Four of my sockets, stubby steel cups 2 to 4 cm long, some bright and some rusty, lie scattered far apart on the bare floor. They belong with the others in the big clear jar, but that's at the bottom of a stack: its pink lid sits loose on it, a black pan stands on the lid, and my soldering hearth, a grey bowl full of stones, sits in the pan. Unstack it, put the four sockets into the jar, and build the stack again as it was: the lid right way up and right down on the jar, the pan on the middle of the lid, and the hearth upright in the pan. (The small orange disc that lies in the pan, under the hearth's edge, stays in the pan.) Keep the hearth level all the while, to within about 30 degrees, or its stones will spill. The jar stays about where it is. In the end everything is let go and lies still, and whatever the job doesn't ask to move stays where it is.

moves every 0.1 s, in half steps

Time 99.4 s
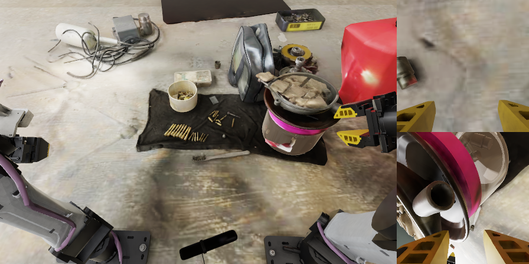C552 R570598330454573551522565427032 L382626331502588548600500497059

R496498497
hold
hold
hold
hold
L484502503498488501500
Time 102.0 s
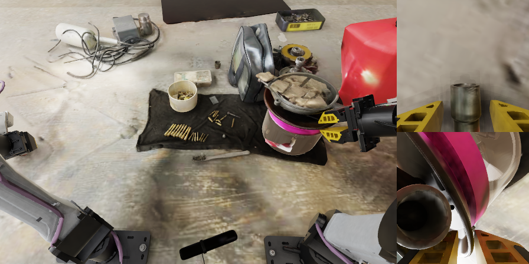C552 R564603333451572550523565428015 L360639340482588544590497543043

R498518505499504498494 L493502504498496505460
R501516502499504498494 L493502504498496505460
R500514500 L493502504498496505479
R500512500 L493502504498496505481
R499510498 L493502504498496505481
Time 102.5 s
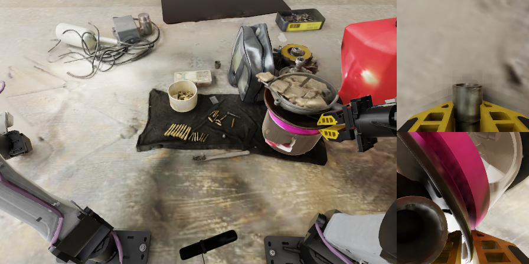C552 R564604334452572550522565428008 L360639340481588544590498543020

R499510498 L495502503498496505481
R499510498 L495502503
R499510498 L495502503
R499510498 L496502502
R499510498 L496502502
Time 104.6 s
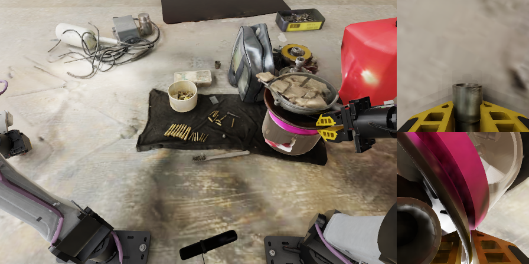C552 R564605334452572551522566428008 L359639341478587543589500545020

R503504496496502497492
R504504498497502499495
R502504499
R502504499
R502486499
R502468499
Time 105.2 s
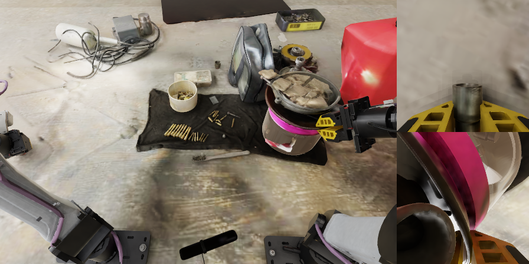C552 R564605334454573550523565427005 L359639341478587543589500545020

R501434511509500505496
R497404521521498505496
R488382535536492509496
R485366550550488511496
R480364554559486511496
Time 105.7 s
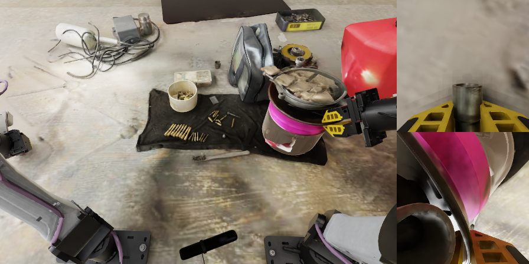C552 R565598332455576547523561424005 L359639341478587543589500545020

R473366554563484514496
R462388545559484516496
R457402535554484514496
R441412529549476514496
R426420526544468516496
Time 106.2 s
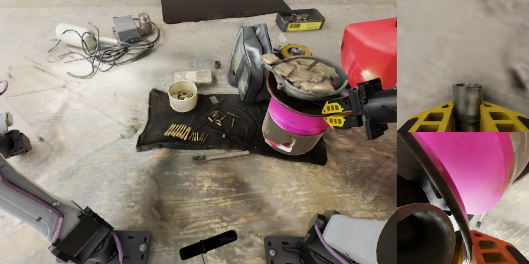C552 R561593334453573550526566429005 L359639341478587543589500545020

R407430519539458521496
R393436513536450523496
R413434514537460522496
R411434510537456524496
R406436508535454525496
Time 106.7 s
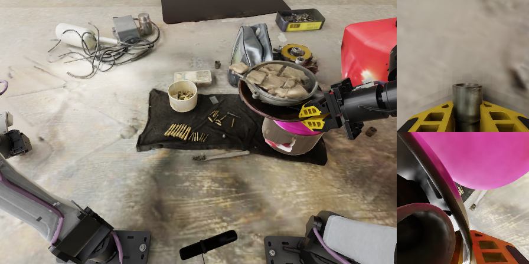C552 R548594331442573538539565434005 L359639341478587543589500545020

R392438502533446526496
R383440493529442528496
R386440487526442530496
R390440485525444532496
R392438480523444533496
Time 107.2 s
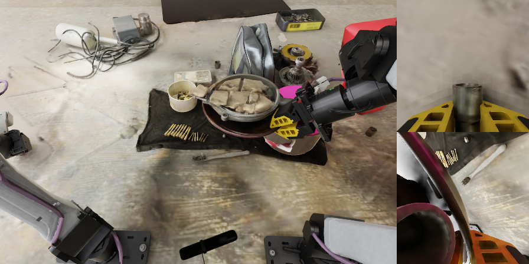C552 R532595325433573514558563448005 L359639341478587543589500545020

R392436475521446534496
R394434470522446536496
R396432466520448537496
R401434462519450538496
R403436457514450538496
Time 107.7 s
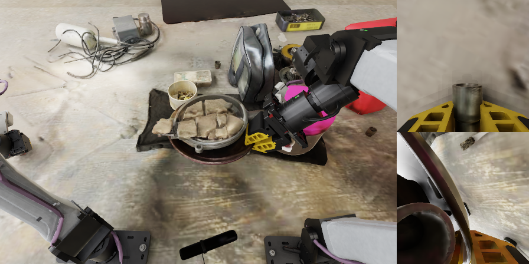C552 R517596315433573491572562468005 L359639341478587543589500545020

R406446455512452539496
R408456454511454539496
R415474459508458539496
R420494464506462539496
R430512476505470538496
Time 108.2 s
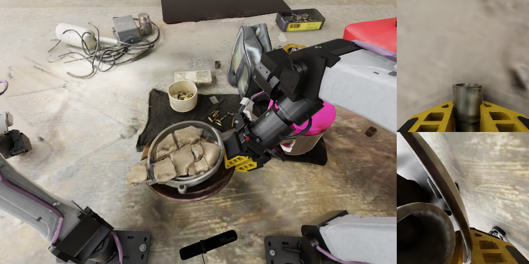C552 R508602304438573472578561487005 L359639341478587543589500545020

R435520485506476539496
R442524500509484540496
R445526507509486540496
R450528511508490539496
R452530515508492539496
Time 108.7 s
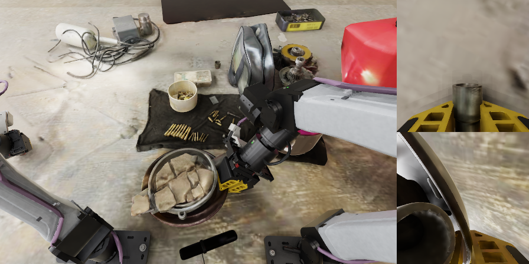C552 R506619300441573467580560491005 L359639341478587543589501545020

R452532517511494539496
R453534519510494538496
R454530520510494538496
R454526520510494538496
R455508522510494538496
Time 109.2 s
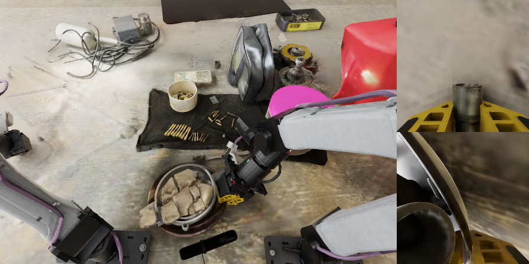C552 R507633299441573466580560491005 L359639341478587543589500545020

R455492522509494536496
R463496520509496527496
R478512509504498518496
R490520503501500506496
R501524502498500496496
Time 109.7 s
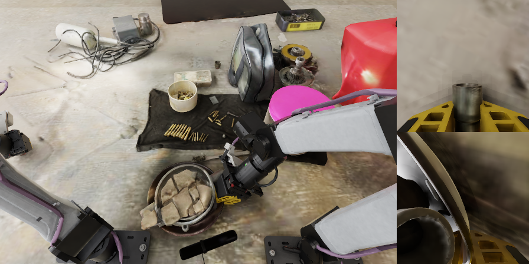C552 R505638301439573469578563496005 L359639341478587543589500545020

R509526505498502492514
R514526506498502487512
R532520502496504482514
R552516497495502476506
R564502499492500475510
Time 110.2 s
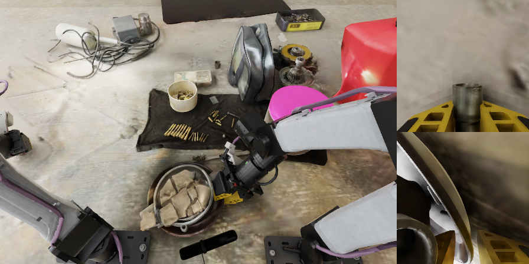C552 R506638302439573469577563495022 L359639341478587543589500545020

R572488502492498475507
R561470501490494485500
R548456498489492496500
R543446497489492505500
R533436495489492514500
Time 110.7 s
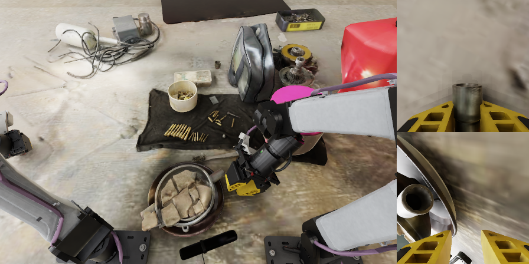C552 R515633305442575468580559492027 L359639341478587543589500545020

R537428498495496516500
R540422500499500516500
R547426501509504509500
R554434500514508502500
R556442501519510493500
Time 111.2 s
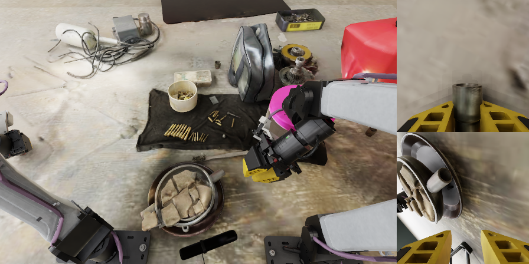C552 R524620310436573478576565494027 L359639341478587543589500545020

R563450505522512485500
R564456508521514479506
R565460510522514476506
R565464510519516475505
R565464510519516475500
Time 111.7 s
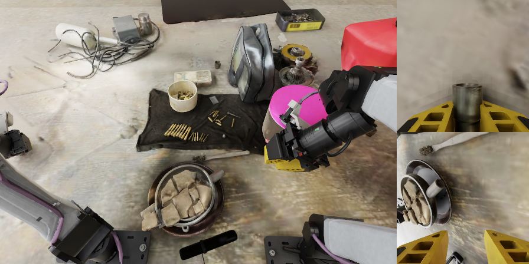C552 R536612314444583501582556495034 L359639341478587543589500545020

R563466509519518475500
R561466510519518475500
R559466511517518476500
R560466513514518475500
R556466515515518477500
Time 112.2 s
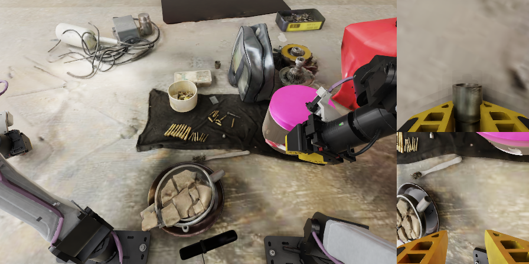C552 R547606317457588520589545490034 L359639341478587543589500545020

R554466516517518476500
R553466516518520478500
R552466519518520478500
R546468520515518481505
R538470519514516484505
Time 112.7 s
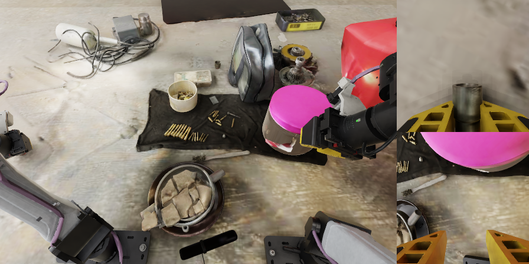C552 R554601319470590532592536485037 L359639341478587543589500545020

R532472520513514487500
R528472520513512489500
R522476518510510493500
R519482515508508494500
R515486513506506495500
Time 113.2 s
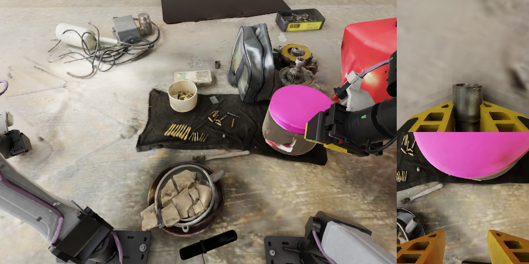C552 R556599320475589537593533483039 L359639341478587543589500545020

R514486511504504496500
R512488510504504496500
R512488510504504496500
R512488510504504496500
R512488510504504496500
R512488510504504496500
R512488510505504497500
R512488510505504497500
R512488510505504497500
R510488511505504497500
R510488511505504497500
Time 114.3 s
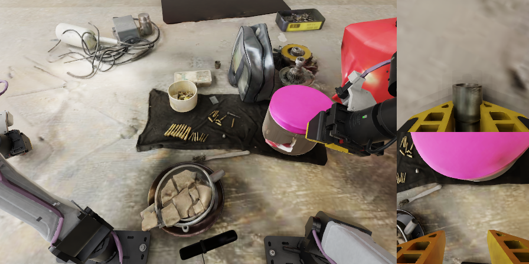C552 R557599320476590537593533482039 L359639341478587543589500545020

R509488509
R508488507
R506488508
R506488508
R506488508
R506488508
R506488508
R506490508
R505492506
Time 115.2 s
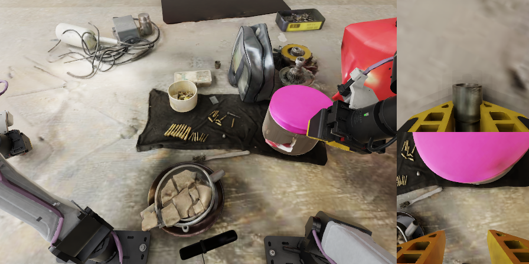C552 R558598321476589539593533482039 L359639341478587543589500545020

R504496503
R503498501
R504498500
R505498502
R504498503
R503498501
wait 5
L504476489
L510452479
L526430472499502498490
L533414472501504502490
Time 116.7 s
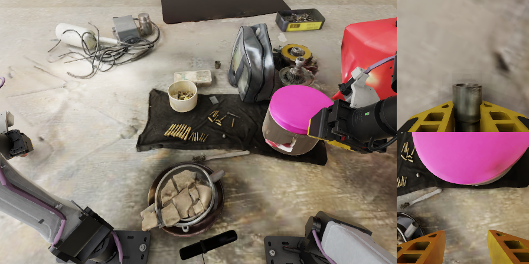C552 R558598321477589540593532482039 L363637338482590541590498544020

L516426483504502504490
L532448489503504501490
L547468492500506496490
L568472493497508495490
L573464500498508496490
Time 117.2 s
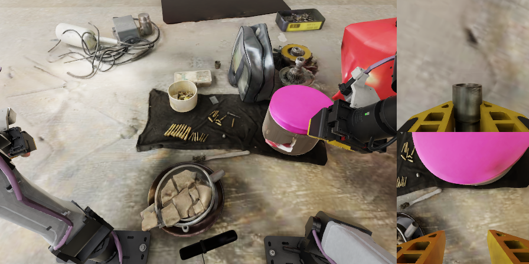C552 R558598321477589540593532482039 L373629333487591538590495543020

L574460506500508500490
L571464503500506500490
L568470498497504499490
L567472496496502500490
L567472496495500503490
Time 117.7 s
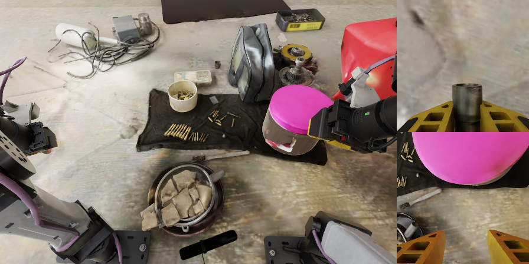C552 R558598321477589540593532482039 L394624332496593536593491534020

L569472495495500503490
L566472494496500504490
L564472495496498504490
L564474495496498504490
L564474495496496506490
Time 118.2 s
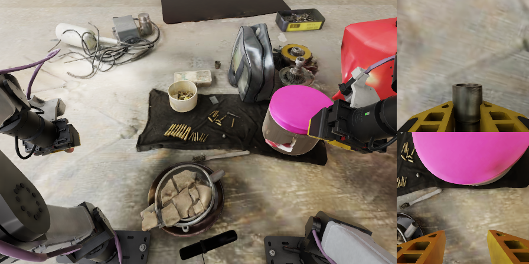C552 R558598321477589540593532482039 L411620331499595531595491529020

L564476493496496506490
L564476493496496506490
L564476495497494508490
L565476497497494508490
L564476498500492509490
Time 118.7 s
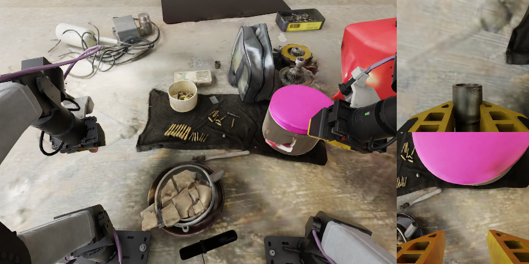C552 R558598321477589540593532482039 L429617328501596526597493522020

L561476497501492511490
L560474499503490510490
L560472504505490511490
L560468508510488511490
L561462515513488509490
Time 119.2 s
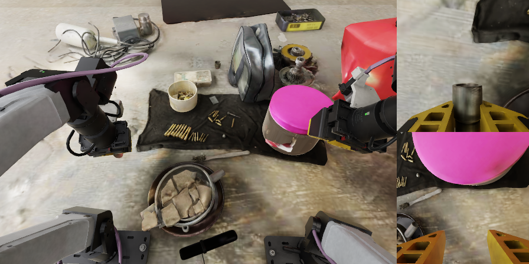C552 R558598321477589540593532482039 L446616324499598521599498516020

L563456520516488510490
L564456522517488507490
L569462522517488507490
L569466522517488507490
L573468522519490506490
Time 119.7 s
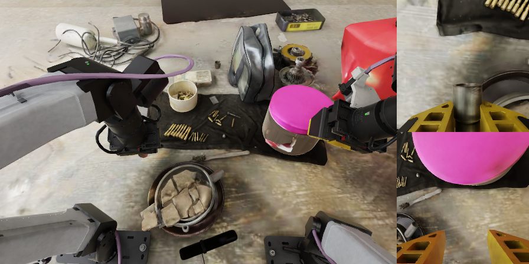C552 R558598321477589540593532482039 L462613323495597522599502511020

L574468524521490505490
L576470523521490503490
L579472524523492502490
L581476525524492499490
L586478525524494499490
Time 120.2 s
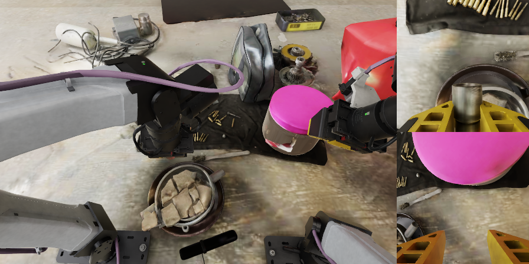C552 R558598321477589540593532482039 L478612321492596526600506508020

R523500511502504495500 L588480526525496497490
R548498521506510490500 L594482527526496494490
R570500533508516485500 L594488527528498493490
R579500539511516481500 L596492528527498491490
R583506542512514479506 L598496527527498491490
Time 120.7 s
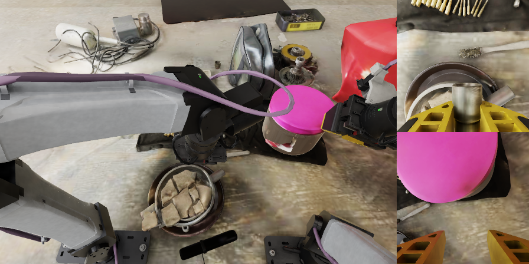C552 R568598325487588545592528472040 L494614319492595531600507503020

R587508544511514477506 L601500528526500489490
R587514544513514476500 L600504527525500488490
R584522543510516475500 L600510527525500488490
R585532541508516476500 L599512525525500488490
R582542540507518479500 L602514526526502485490
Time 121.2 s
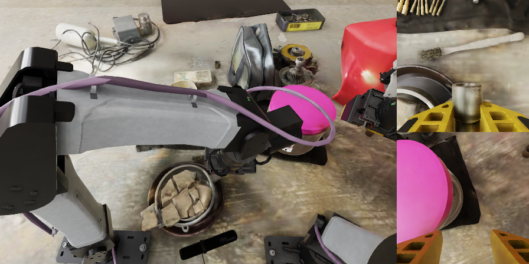C552 R584600333504586551591518463044 L510621318494593536600507499020

R583550537505520479505 L604514525526502485490
R581552538507520479505 L604514525524502486490
R581554538507520479500 L603520527523502484490
R581554538508522480500 L598526527523502484490
R580556536508522480500 L576532532522500485490
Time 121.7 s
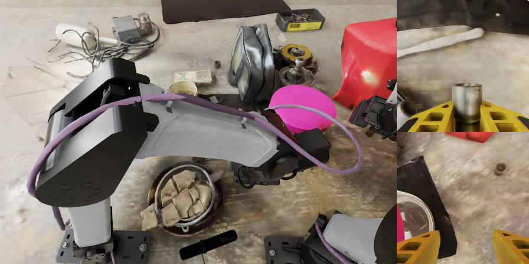C552 R597609338518583552588510453049 L523629318498591541600505495020

R578558535510522479500 L560534535520498486490
R574560533511520481500 L545526536518498487490
R569556531511520481500 L532522533517498489490
R554540524510516484500 L521516530514498493490
R546530522508514485505 L518510527513498496490
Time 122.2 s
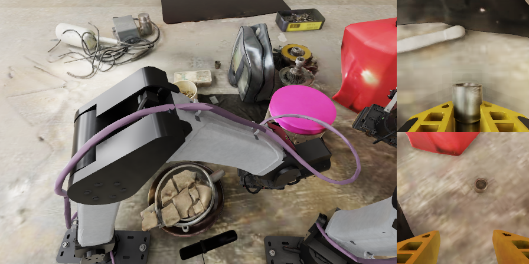C552 R609620344532579553582504444050 L529637319502590543600501494020

R540526518509512487505 L517506525513498496490
R536532514506512490500 L516504523513498496490
R528536506504510494500 L513504522514498497490
R522532505502508495500 L511504522513498498490
R516526501502506495500 L509502522513498498490
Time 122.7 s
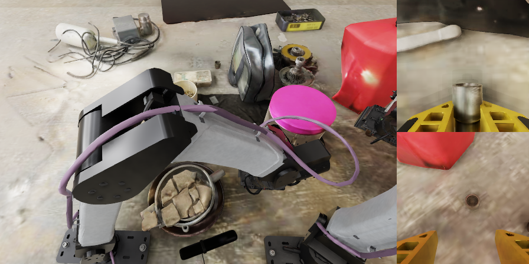C552 R615623347538575554580503440053 L530638319502590543600500494020

R513526500500506496500 L509500522513498498520
R513528498501506497500 L511498522513498498520
R513532498499508498500 L511496522513498498517
R512532496499508498500 L511496522513498498500
R507528496499506498500 L509498522513498498500
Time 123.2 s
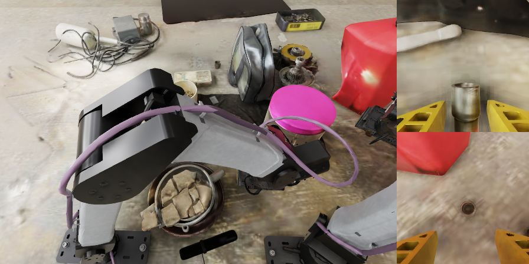C552 R618625349541573554578502438053 L530639319502590543600500494038

R504524494 L509496522513498498500
R501520493 L509498522513498498500
R498522492 L509498522513498498500
R497522490 L508498521513498498500
R497524490 L508498521513498498500
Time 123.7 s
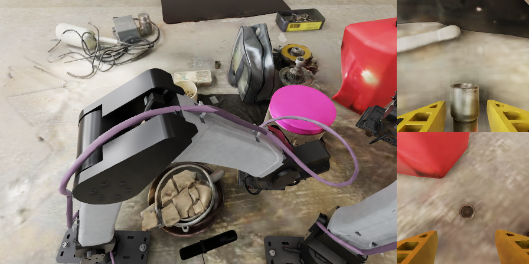C552 R618625349542572555578502437053 L530639319503590544600500494038

R497524490 L508498521513498498500
R497524490 L508496521513498498500
R497524490 L508496521513498498500
R497524490 L508496521511498499500
R497520490 L509496522511498499500
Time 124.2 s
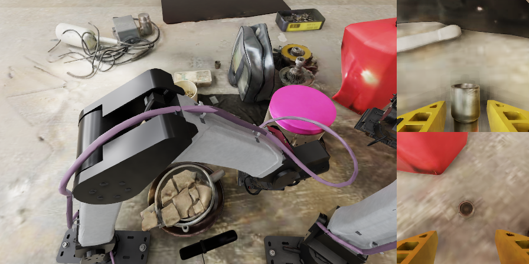C552 R618627348542573553578501437053 L530639319503590544600500494038

R499510494 L508496521511498499500
L510496520513498498500
L510496520511498499500
L510496520511498499500
L508496521511498499500
L508470512511498499500
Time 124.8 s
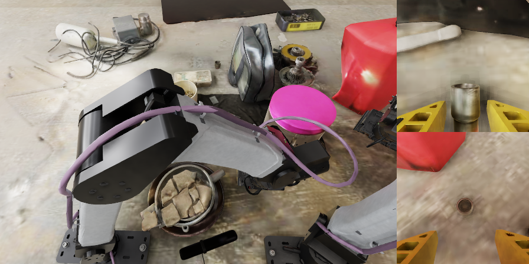C552 R618627348542573553577501437053 L530639319503590544600500494038

L507444501511498499500
L507416501508496494500
L513388505504494485500
L515380508501492479500
L515390522492490470500
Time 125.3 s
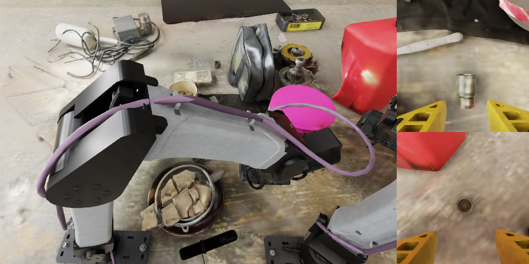C552 R618628348542574553577501436053 L530626318505591542600497495038

L512406530483488466500
L507426541477486462506
L511434546477488458506
L521440543478494451506
L527446542478498446500
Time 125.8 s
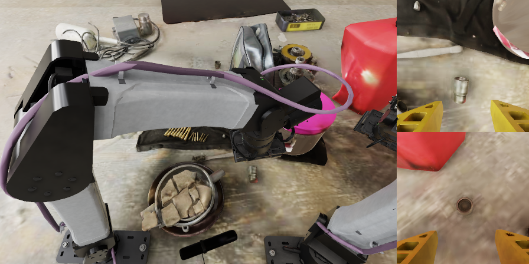C552 R618628348542574553577501436053 L527617324517594529598481506045

L528454544481500443505
L530460548484502441500
R508514512 L533462548489504436505
R517528521 L537458553492506435500
R525542532 L541452556498508432505
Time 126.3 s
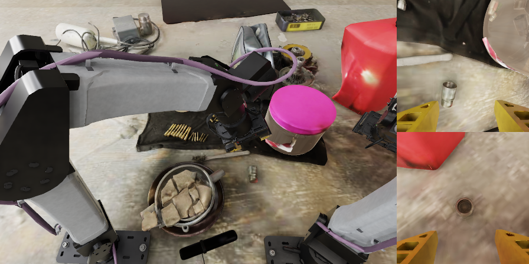C552 R619632348542575552577501436053 L526617331544588514587454518053

R530540539 L543448561503510429500
R536520545504500496500 L542446562507514428505
R537504549507500492500 L541444565510514426500
R531494540509500491500 L540440567517518427505
R524492531508498494500 L541442565521518429500
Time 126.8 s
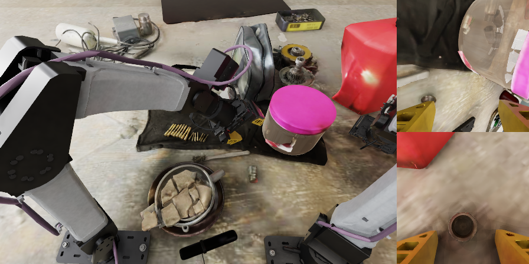C552 R623639353542575551577501436053 L527616340573568508566428520060

R516490523506498495500 L537448553522516445500
R512490519505498497489 L534456546521516452500
R509490518504498498489 L529458541522514458500
R508490516504498498494 L523462542522512463500
R508490516 L518468540521510465500
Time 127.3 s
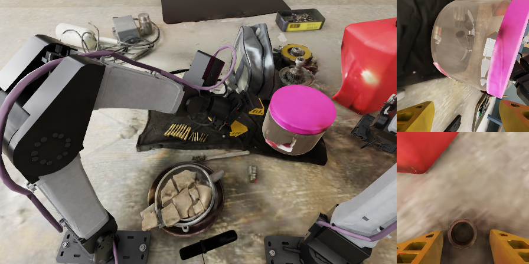C552 R623639353542574552577501436043 L530613346586551505550414514061

R507492514 L516468537521510470500
R507492514502498499460 L513470536521508470505
R507492514502498499460 L514470538522508472505
R507492514502498499480 L511472532519506475500
R507492514502498499482 L511472528517504480500
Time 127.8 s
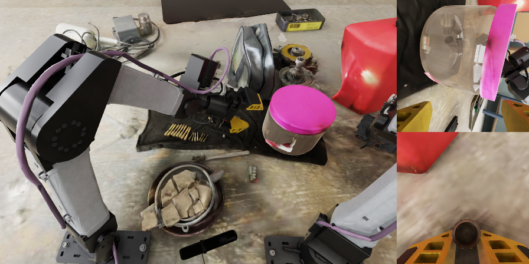C552 R623639354542574552577501436019 L531613349591541503540409508065

R507490514502498499482 L509470522514504484500
R507490514502498499482 L508474521513502487500
R507490514 L506478522513500489500
R507490514 L506478522513500489500
R507492514 L506480522511500490500
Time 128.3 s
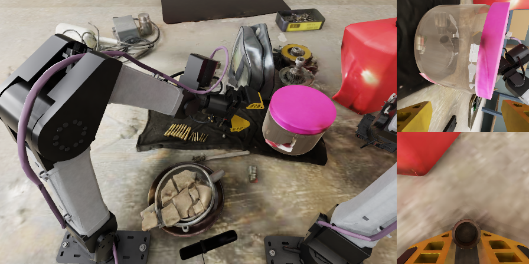C552 R624639354542574552577501436019 L531612349592539502538408507065

R505494511 L506480522511500490500
R501498506 L506482522512498492500
L506482522512498492500
L507482523512498492500
L505480524512498492500
L505482524512498492500
L507482523512498492500
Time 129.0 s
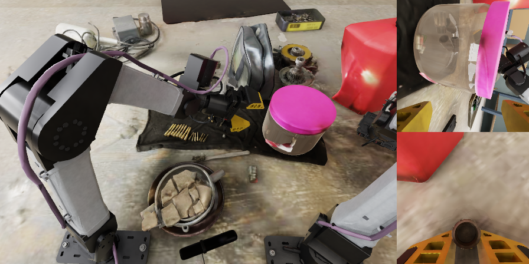C552 R625638355543574552577501436019 L531612349592538502538408507065

L507480523512498492500
L505480524512498492500
L507482523512498492500
L523482524512498492500
L539482525512498492500
L540480527513498491500
L545472529515498490500
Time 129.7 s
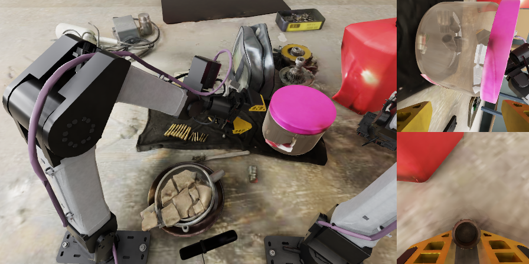C552 R625638355543574552577501436019 L533614349592539501539408509065

L545466532517496489500
L544464534519496488500
L541466533517496489500
L536468533517494489500
L536470532514494488500
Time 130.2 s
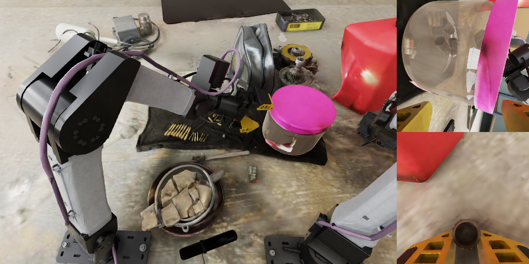C552 R625638355543574552577501436019 L538614349592539501539408508065

L536470532514494488500
L536468532516496488500
L531466531517496489500
L524466531517496489500
L521466530517496489500
